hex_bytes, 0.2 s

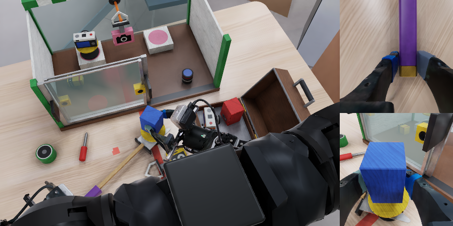R -42 694 356, -87 18 47, 48 0 88, 40. L -226 762 150, 39 80 45, 74 2 -67, 20. Camera 787, 0 88 48, 100 0 0

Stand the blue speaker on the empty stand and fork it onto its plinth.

7B5804806800800800B1D800800800800800800ED2
